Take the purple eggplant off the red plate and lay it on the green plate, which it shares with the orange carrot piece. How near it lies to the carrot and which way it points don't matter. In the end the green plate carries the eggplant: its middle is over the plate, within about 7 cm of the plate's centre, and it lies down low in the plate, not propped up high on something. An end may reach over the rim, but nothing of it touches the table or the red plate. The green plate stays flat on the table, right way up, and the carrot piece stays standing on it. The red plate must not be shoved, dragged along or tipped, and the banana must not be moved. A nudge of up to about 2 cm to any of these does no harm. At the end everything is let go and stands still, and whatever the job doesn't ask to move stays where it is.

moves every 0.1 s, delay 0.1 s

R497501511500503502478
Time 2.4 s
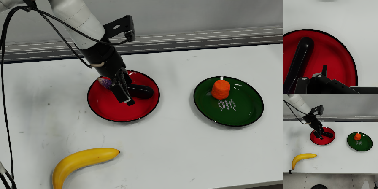C545 R492648393544590500508496400091e377577370

R494501521501506503478
R491504533501508505485
R491505530501507505500
R491506534501508505500
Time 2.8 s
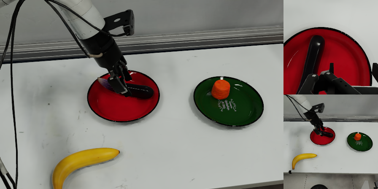C545 R489648403540592498499498400070e381577372

R492505528501508504500
R491507533501509506500
R493507525501508505500
R494508528501508505500
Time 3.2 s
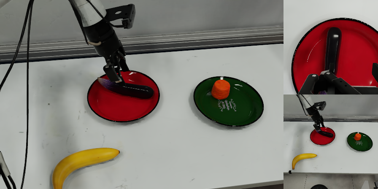C545 R485650415533594496487500401070e388577376

R494507523501507505500
R495508520500506505500
R497508516500507504500
R498506510500504502500
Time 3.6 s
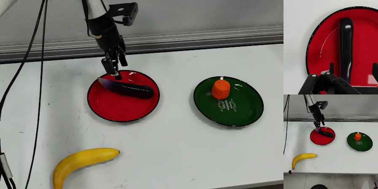C545 R483652424527596494476500403070e396576379

R500503502
hold
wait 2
R501507498500499500500
R503515497
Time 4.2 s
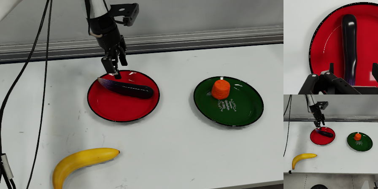C545 R483654426525596493474500403070e398577381

R505529494500498500500
R507539493
R506538494
R505533496
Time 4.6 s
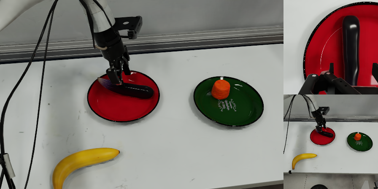C545 R486665424526596494476500403070e396581381

R504522498
R502515498
R501507500
R500503500
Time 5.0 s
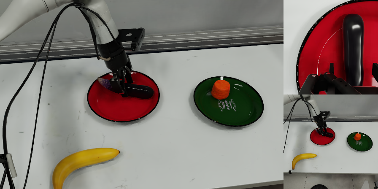C545 R487673423526596494476500403070e396585382

hold
hold
hold
R499500500500500501460
R499500500500500501460
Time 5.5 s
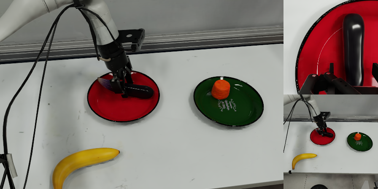C545 R487673423525596494476500403064e396585382

R500499500500500500460
R500499500500500500460
R500499500500500500468
R500500500500500500469
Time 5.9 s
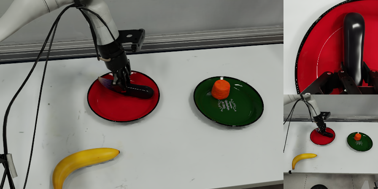C545 R487673423525597494476500403031e397585382

R500500500500500500469
R500500500500500500469
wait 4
R500491500
R501483500
R509464499
R515451497
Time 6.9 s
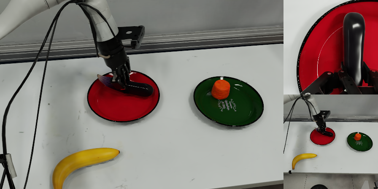C545 R487667423525597493477499403031e399581382

R535451494501498499490
R549460491501497499490
R560477487501498500490
R564489486501497500490
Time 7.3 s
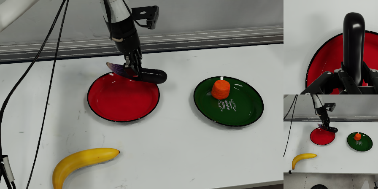C545 R500652420526596495481500402031e409574383

R566497484500497501490
R564500484500497501490
R565502484501497500490
R565502484501496500490
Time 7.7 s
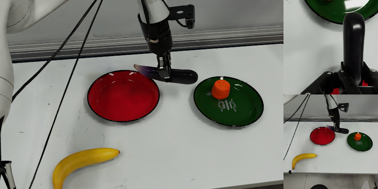C545 R525650415526596497488500401031e429570384

R564503484500496501490
R565504483500497501490
R566506482500497500490
R565509482500497500490
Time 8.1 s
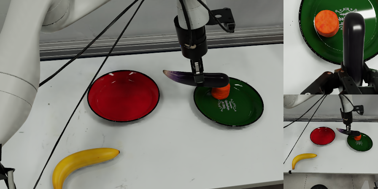C545 R553651410527596499496500400031e454568381

R557513484500496501490
R551515484500496501490
R535514488
R522512491500499501490
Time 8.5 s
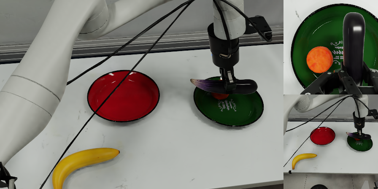C545 R572655405526596500502500400031e472569377

R508507497
R503503498
hold
hold
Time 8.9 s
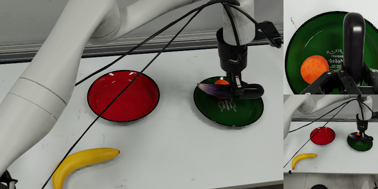C545 R574657404526597501503500400031e476571375

hold
R500507500
R500513499
R500524498
R500531499
R499531500
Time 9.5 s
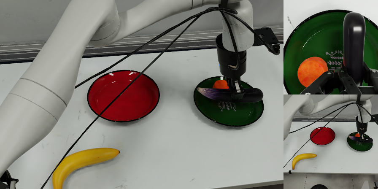C545 R575663404526597501503500400031e475573376

R499526500
R499517500
R499511500
R499505500
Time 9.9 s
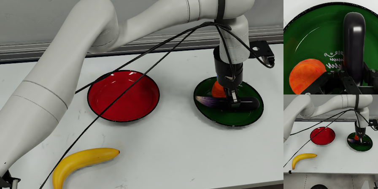C545 R575672404526597501503500400031e475578378

R499502500
hold
hold
R500501500500500500518
R500501500500500500518
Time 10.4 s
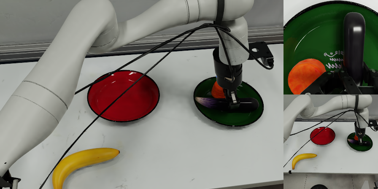C545 R575672404526597501503500400031e475578379

R500500500500500500515
hold
hold
hold
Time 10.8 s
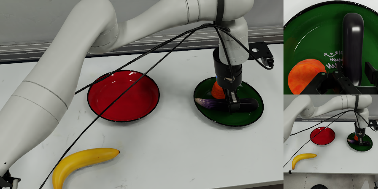C545 R575673404526597501503500400047e474578378

hold
R498494500
R496488500
R493471500
R490458500
R484452496
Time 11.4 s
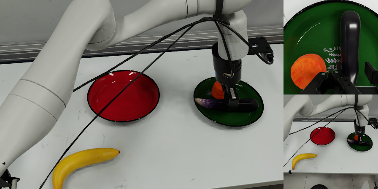C545 R572666403525597500503499400047e473575378

R478453492
R480466492
R485478495
R492491497
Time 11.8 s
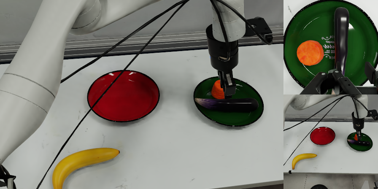C545 R564651400525597501503500400047e466566378

R498496499
hold
hold
hold
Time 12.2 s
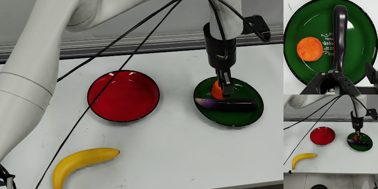C545 R563650400525597501503500400047e464565378

hold
hold
hold
hold
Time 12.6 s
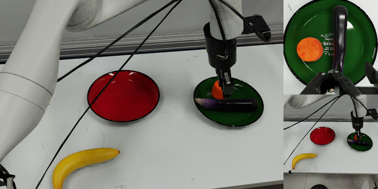C545 R564650400526597501503500400047e464565378

hold
hold
hold
hold
